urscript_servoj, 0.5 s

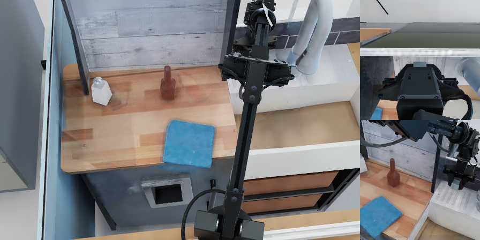R joints -15 49 -25 4 70 -20, 434 -117 46, -2 1 -100, 6 -100 -2, 24. Camera -190 93 849, 50 -3 -87, -6 -100 0
servoj([-0.2662, 0.8509, -0.4377, 0.0646, 1.2294, -0.3559])
rq_move(147)

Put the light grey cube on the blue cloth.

servoj([-0.3033, 0.6604, -0.0639, 0.0662, 1.0215, -0.4036])
rq_move(199)
